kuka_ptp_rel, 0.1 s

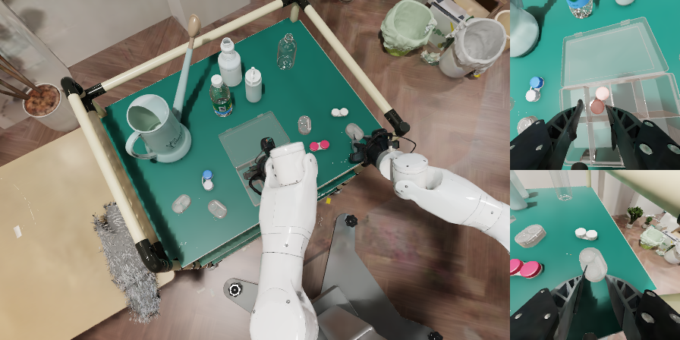R joints -64 -45 47 -89 81 26 -46, 562 -300 15, 69 -15 -71, -21 -98 0, 38. L joints 20 -91 -15 -37 -109 55 54, 610 30 55, 33 9 -94, -17 -97 -15, 38. Camera 390 166 940, 25 -13 -96, -49 -87 -1

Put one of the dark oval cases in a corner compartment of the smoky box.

R: PTP_REL {A1 0.29, A2 0.15, A3 0.42, A4 -0.76, A5 0.66, A6 0.61, A7 -0.76}
R: GRIP(0.0)
L: PTP_REL {A1 -0.08, A2 0.68, A3 -0.72, A4 -1.71, A5 -1.34, A6 0.19, A7 2.07}
L: GRIP(38.4)
